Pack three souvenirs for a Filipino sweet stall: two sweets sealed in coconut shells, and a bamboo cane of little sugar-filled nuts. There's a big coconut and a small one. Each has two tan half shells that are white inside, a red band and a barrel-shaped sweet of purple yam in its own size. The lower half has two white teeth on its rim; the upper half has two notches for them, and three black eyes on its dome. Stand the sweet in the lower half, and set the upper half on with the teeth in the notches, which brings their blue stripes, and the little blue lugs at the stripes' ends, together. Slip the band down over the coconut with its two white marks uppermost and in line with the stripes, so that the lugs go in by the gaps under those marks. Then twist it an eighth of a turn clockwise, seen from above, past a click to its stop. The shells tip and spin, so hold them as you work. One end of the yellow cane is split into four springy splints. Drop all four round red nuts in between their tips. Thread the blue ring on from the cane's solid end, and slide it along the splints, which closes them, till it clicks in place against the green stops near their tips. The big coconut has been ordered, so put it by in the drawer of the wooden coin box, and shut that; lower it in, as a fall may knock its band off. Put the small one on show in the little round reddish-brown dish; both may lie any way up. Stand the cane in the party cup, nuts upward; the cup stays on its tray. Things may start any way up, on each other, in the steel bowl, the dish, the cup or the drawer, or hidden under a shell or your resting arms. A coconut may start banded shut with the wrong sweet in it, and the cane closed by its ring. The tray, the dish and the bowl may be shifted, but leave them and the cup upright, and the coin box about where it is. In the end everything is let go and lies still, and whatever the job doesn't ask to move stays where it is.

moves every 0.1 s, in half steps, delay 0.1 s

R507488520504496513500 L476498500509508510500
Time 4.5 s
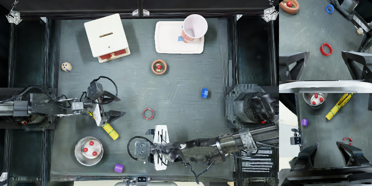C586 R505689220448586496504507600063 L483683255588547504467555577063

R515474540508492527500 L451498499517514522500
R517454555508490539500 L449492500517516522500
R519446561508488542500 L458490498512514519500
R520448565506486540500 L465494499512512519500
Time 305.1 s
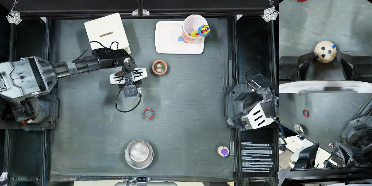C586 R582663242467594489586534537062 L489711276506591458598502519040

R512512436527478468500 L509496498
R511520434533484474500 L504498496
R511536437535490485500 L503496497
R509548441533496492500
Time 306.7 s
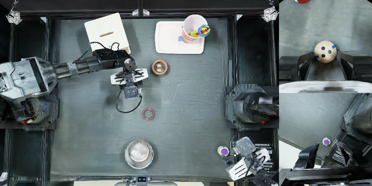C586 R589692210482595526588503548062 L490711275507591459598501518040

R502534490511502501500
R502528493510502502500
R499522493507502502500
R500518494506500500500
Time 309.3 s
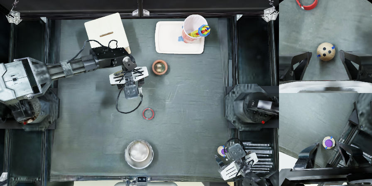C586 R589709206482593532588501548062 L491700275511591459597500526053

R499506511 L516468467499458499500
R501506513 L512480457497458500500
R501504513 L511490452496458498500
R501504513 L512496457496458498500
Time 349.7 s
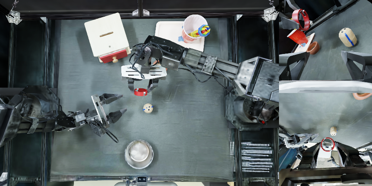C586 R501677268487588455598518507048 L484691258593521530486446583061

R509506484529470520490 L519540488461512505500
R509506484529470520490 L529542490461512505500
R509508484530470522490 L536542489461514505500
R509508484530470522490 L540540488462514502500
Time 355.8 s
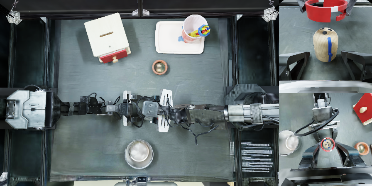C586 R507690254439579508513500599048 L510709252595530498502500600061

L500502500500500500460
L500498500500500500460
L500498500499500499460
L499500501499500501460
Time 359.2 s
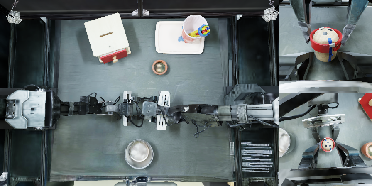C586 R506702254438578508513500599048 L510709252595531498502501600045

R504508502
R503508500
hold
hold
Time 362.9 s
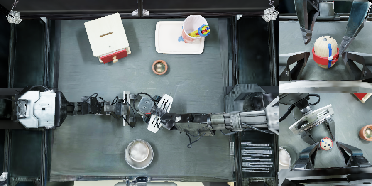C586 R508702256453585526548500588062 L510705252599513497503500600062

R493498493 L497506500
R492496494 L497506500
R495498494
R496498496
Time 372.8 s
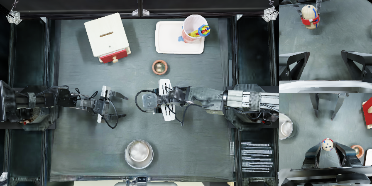C586 R512692263448585496492500600038 L484699254590543487517493598061

R533470573501524501490 L452476506509492522500
R541468584501528501490 L443470505511490525500
R529476565501520501490 L461480505506492516500
R530484564501522501490 L457480503502492517500
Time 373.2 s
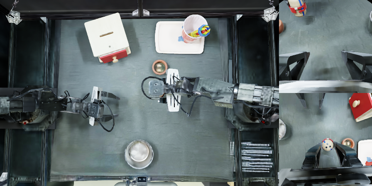C586 R518688273448585502504500600038 L476695253584554494515489598061

R537486571501524501490 L446476505502492520500
R543484587501528501490 L436470503503490524500
R533488567501522501490 L459480502502492517500
R532494566501522501490 L470486500497494508500
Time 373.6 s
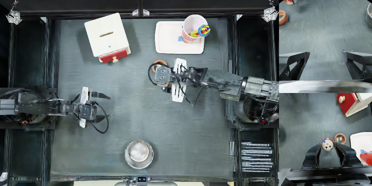C586 R523686283449585509516500599038 L466691254577564498512488599061

R537500569501524501490 L476486503497492503500
R546500588501530501490 L474484501497494503500
R534496569501522504490 L483492502
R533500564501522504490 L483494502499494511500
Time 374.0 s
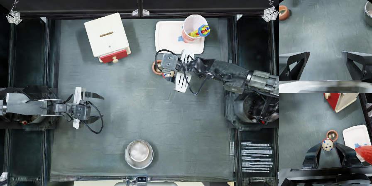C586 R529687293450586515528500596038 L461688254576565498510490599061

R537502569501524501490 L479490503500492521500
R545504583501528501490 L476484503503494527500
R534500569501522501490 L490482504503496519500
R522500539501514501490 L483474502498494518500
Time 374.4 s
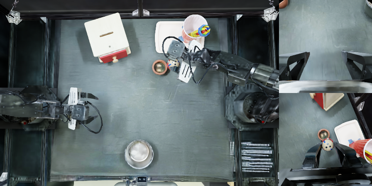C586 R534687303452585521540501592038 L456688254566575501508492599061

R510502518503506500490 L472470501495492521500
R506502513 L470468500495492521500
R508502512 L479474500496494517500
R507500510 L486474499496496514500
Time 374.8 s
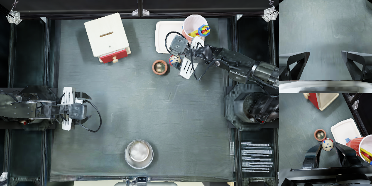C586 R535687304452585522541500591038 L449685254555583501505495600061

R505500509 L490476501495496512500
R505500509 L493478501497496511500
R504500507 L494480503495494510500
R503500506 L497482503495494510500
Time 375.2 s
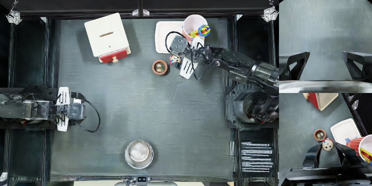C586 R535688304452585522542500591038 L445683253548588500504498600061

L498480504497494508500
L497480505497496508500
L501482504497496505500
L507486505
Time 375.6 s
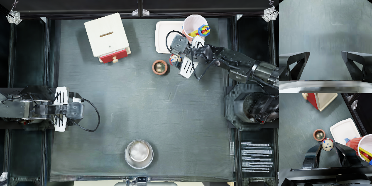C586 R535688305452585523542499591038 L443682253543590499502500600061

L511486503
L512488505
L512488505
L514488506
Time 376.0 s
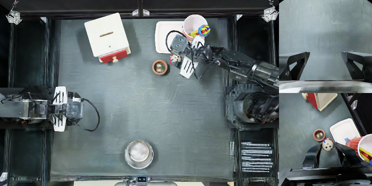C586 R535688305452585523542500591038 L443681253543590499502500600061

L511492503
L505496503
hold
hold
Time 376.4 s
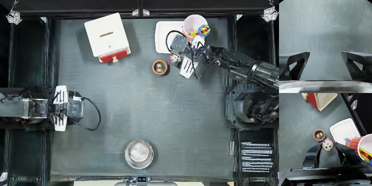C586 R535688305452585523542500591038 L444680253543590499501500600061

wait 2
R471500491
R441502483
R441494483
R435492481501494501490
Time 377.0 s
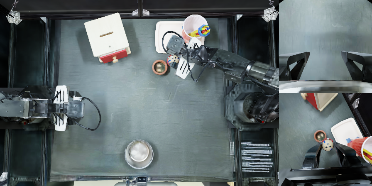C586 R530689303454586522544500590038 L444680254543590499501500600061

R430490482
R439492482
R458488486503494503490
R475490493
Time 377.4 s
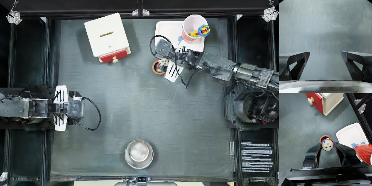C586 R522690301454586522543500590038 L444680254543590499501500600061

R483502499
R486514499
R486522496
R492524494
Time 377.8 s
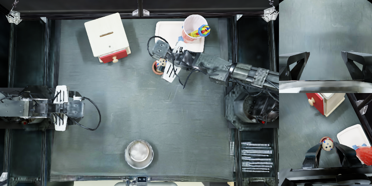C586 R521692302453585523543500590038 L444680254543590499501500600061

R495522494
R496514493
R496512493
R495512491
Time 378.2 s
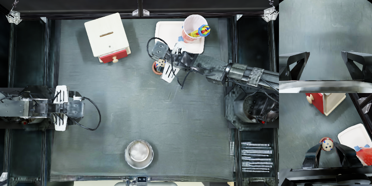C586 R520695302453585523543500590038 L444680254543590499501500600061

R496516493
R496514493
R498514491
R496508490
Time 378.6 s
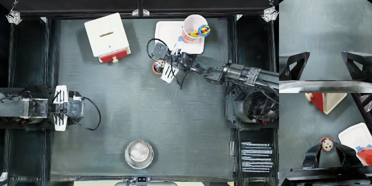C586 R520698302453585523543500590038 L444680254543590499501500600061

R495504491
R496500493
R496498493
R498500491
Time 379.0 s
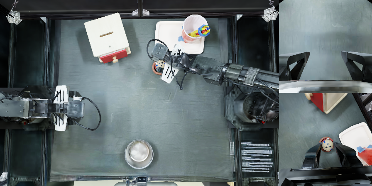C586 R520699302453585522543500590038 L444680254543590499501500600061

R498498491
R497498494
R497498497
R497498497
R499498499
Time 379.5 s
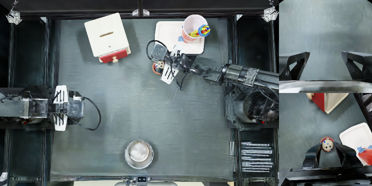C586 R520699301452585522542500591038 L444680254543590499501500600061

hold
hold
R500498500500500500514
R500498500500500500514
R500498500500500500512
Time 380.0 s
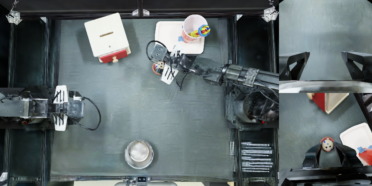C586 R520699301452585522542500591049 L444680254543590499501500600061

hold
hold
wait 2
R501490501
R504484499
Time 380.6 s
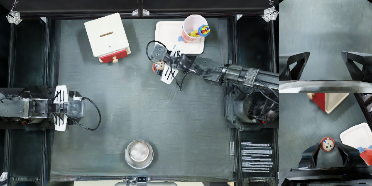C586 R520699301453585522542500591050 L444680254543590499501500600061

R515458489501504501500
R525436480500508503500
R545436463503516506500
R558440451504524507500
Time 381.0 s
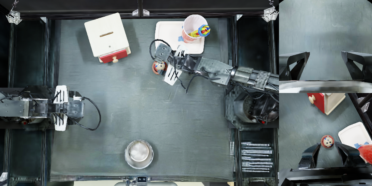C586 R524689298452584525548501588050 L444680254543590499501500600061

R567446443507526507500
R571448442508526506500
R546468464507516502500
R522490488506504497500
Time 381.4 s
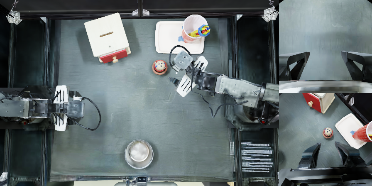C586 R535679287452580535561502579050 L444680254543590499501500600061

R508504503
R504508504
R501508504
R501508504
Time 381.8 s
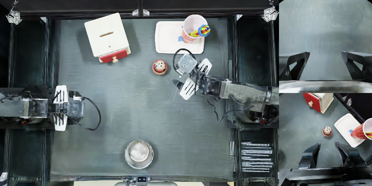C586 R535679287453580536561500579050 L444680254543590499501500600061

R501508504
R500506503
R501504501
hold
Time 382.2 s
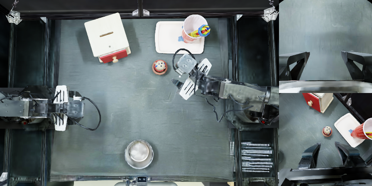C586 R536680287453581536561500579050 L444680254543590499501500600061

hold
hold
R471494507503510503512
R443490511507518505512
R417480510512520508507
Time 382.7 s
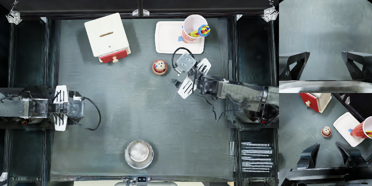C586 R533681289456580540568500574061 L444680254543590499501500600061

R408474508514516509500
R409476509514518509500
R410474511514518509500
R409480509514518509500
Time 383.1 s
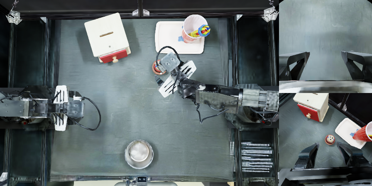C586 R518679292460575552577498563062 L444680254543590499501500600061

R408490508512518508500
R415492507512518508500
R420502507512518508500
R422510506512518511500
